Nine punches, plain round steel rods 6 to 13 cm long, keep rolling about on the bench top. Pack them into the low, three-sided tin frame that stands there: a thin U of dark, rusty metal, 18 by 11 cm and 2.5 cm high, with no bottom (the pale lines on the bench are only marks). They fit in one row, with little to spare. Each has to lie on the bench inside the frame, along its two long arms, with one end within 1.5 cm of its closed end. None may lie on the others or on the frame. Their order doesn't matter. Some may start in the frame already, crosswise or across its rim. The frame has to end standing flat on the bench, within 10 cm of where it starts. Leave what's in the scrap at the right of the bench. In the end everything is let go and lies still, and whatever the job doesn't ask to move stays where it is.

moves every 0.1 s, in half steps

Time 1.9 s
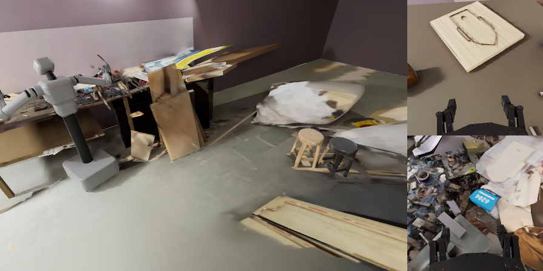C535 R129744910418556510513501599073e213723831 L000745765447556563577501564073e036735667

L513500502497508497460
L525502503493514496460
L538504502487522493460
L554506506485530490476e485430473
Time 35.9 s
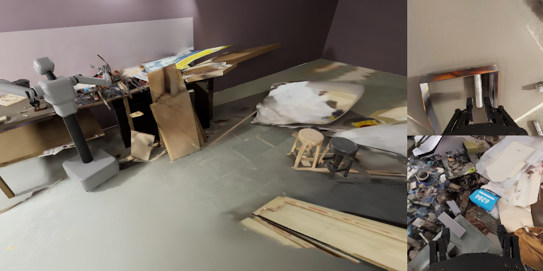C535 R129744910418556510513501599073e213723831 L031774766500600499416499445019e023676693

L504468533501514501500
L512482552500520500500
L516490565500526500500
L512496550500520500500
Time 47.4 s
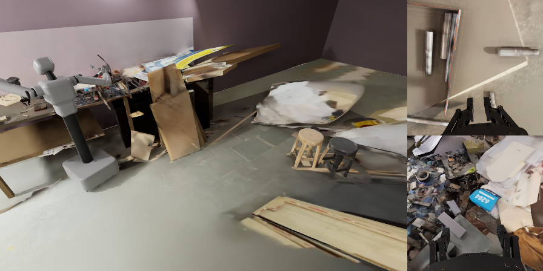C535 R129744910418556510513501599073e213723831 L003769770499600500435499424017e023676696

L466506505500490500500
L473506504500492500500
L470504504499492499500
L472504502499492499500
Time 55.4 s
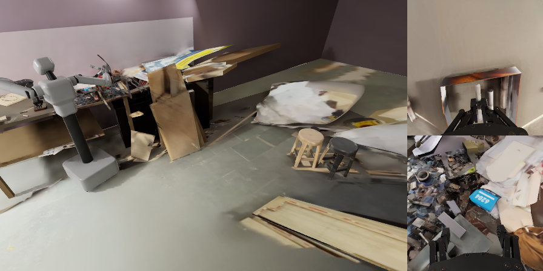C535 R129744910418556510513501599073e213723831 L038776769499600499416499446007e023674698

L506522494
L504512496
L501508496
L499510496
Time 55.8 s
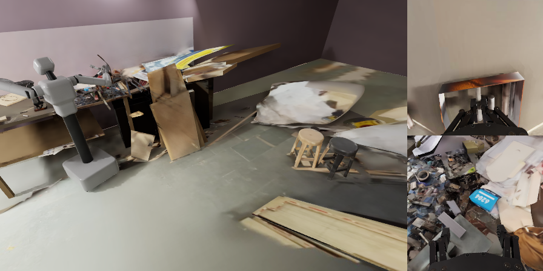C535 R129744910418556510513501599073e213723831 L038778768499600499416499446007e023675698

L494508491
L492504491e495516483
L490502490e496516482
L496502496
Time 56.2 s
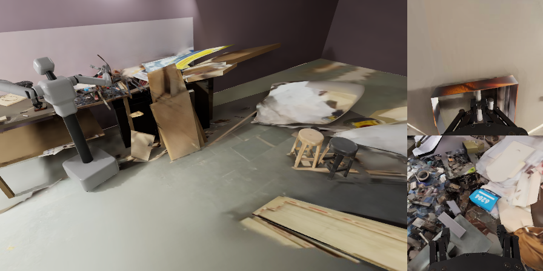C535 R129744910418556510513501599073e213723831 L036779767500600499416499445007e022678696

hold
hold
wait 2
L500500500500502500514
L500500500500502500511
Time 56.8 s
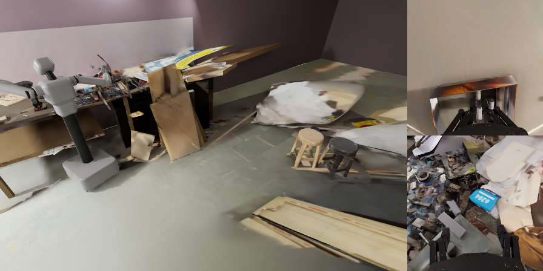C535 R129744910418556510513501599073e213723831 L036779766499600499416499446008e022678695

L500500500500500500508
hold
hold
hold
L500472500
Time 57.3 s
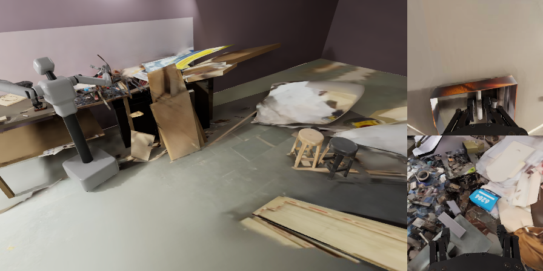C535 R129744910418556510513501599073e213723831 L037778766500600499416499446017e022677695

L500446500
L507450513
L522468520
L542482532501500501500
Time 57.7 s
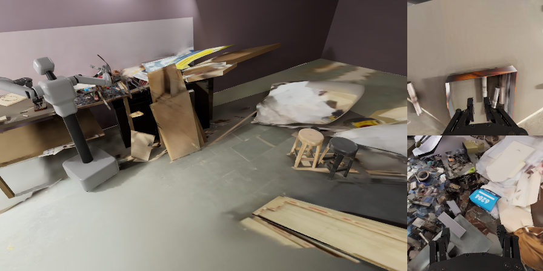C535 R129744910418556510513501599073e213723831 L039771768500600499416500445017e024673696

L553490540501498501500
L548494535e516466557
L549500533e519468560
L546502536499498501500
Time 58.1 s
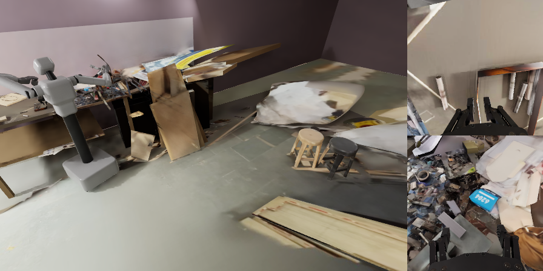C535 R129744910418556510513501599073e213723831 L051769777500600499417500444017e027667708

L543504533
L524502519
L520504514
L521504519
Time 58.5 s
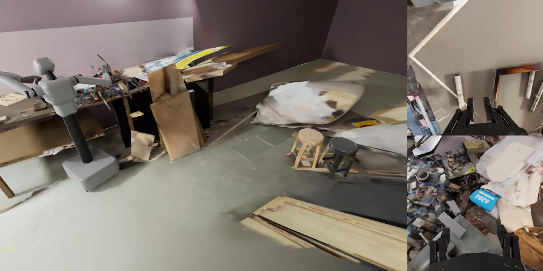C535 R129744910418556510513501599073e213723831 L057770781500600499418500443017e029666715

L524504516499500501500e517486531
L520502514e517484526
L511502511
L510502510501498501500
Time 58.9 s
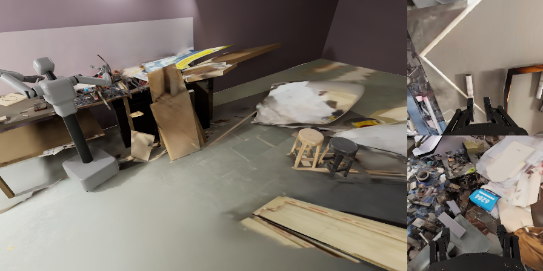C535 R129744910418556510513501599073e213723831 L060771784500600498418499443017e031664720

L513502510
L514502509
L513502510
L507502507
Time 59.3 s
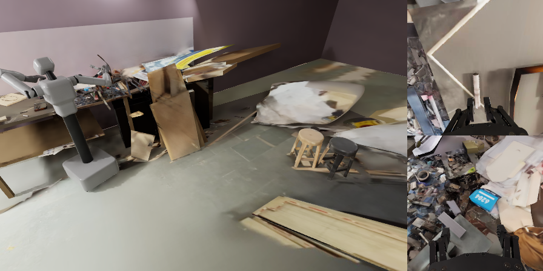C535 R129744910418556510513501599073e213723831 L062771786499600499418499442017e032664723

L503500503
Le506492503
hold
hold
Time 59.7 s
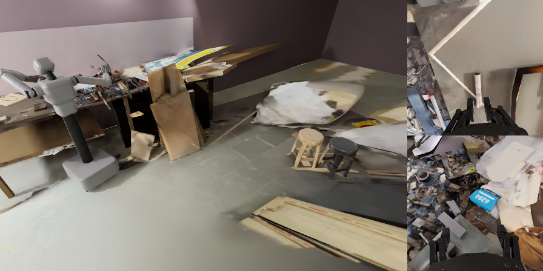C535 R129744910418556510513501599073e213723831 L063771786500600499418499442017e032664724

hold
hold
L500514497500500500505
L500524497500500500505
L503528494
